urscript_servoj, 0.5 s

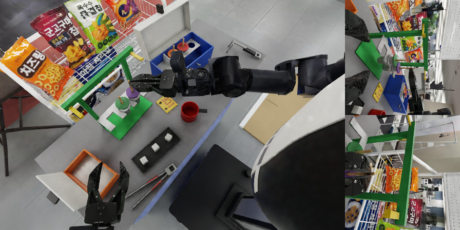R joints -9 -23 35 -110 -26 22 -12, 543 3 176, 86 46 -21, 47 -88 0, 6. L joints 3 70 -44 -90 55 -38 -25, 408 252 135, 65 -74 -17, -75 -66 0, 61. Camera 197 207 704, 26 -33 -91, -79 -62 0
servoj([-0.1627, -0.4001, 0.6105, -1.9127, -0.4509, 0.3853, -0.2092]) # right
rq_move(239) # right
servoj([0.0561, 1.2210, -0.7707, -1.5671, 0.9587, -0.6713, -0.4304]) # left
rq_move(88) # left

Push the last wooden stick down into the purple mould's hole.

servoj([-0.1579, -0.3920, 0.6235, -1.8581, -0.4330, 0.3341, -0.1952]) # right
rq_move(255) # right
rq_move(92) # left
